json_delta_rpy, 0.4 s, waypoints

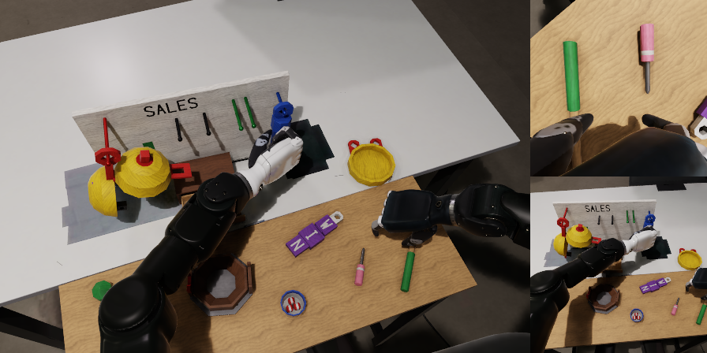R 393 -252 54, -18 17 -97, 56 83 4, 47, tips -31 77 171, -33 142 178, -32 98 117, -52 101 114, -69 103 109. L 637 -85 147, 95 -24 -18, -26 -96 -9, 26, tips -7 88 173, -7 136 185, 6 98 122, 25 101 123, 44 103 122. Camera 141 72 862, 48 -13 -87, -25 -97 0

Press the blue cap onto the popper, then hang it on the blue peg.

{"right": {"position": {"x": 0.2, "y": 0.1, "z": 0.2}, "rotation": {"roll": 0.0, "pitch": -0.1, "yaw": 0.1}, "grip": 0.45, "thumb": {"thumb_x": 0.0, "thumb_y": -0.1, "thumb_z": 0.0}}, "left": {"position": {"x": 7.6, "y": -1.0, "z": -3.4}, "rotation": {"roll": 0.0, "pitch": -0.4, "yaw": 0.5}, "grip": 0.00, "thumb": {"thumb_x": 0.0, "thumb_y": -0.5, "thumb_z": 0.1}}}
